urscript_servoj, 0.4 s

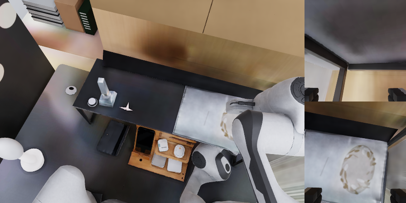R joints -1 -52 1 -152 0 114 45, 330 -313 433, 23 -1 -97, -2 -100 0, 78. L joints -113 94 66 -78 -152 172 -76, 394 -347 67, 66 -59 -46, 62 78 -12, 78. Camera 8 6 1133, 43 2 -90, 8 -100 1
servoj([-0.0196, -0.9071, 0.0106, -2.6610, 0.0030, 1.9924, 0.7913]) # right
rq_move(1) # right
servoj([-1.9753, 1.6414, 1.1550, -1.3682, -2.6553, 3.0063, -1.3346]) # left
rq_move(0) # left

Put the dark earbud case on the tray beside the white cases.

rq_move(0) # right
servoj([-1.9634, 1.6570, 1.1634, -1.3460, -2.6639, 3.0118, -1.3322]) # left
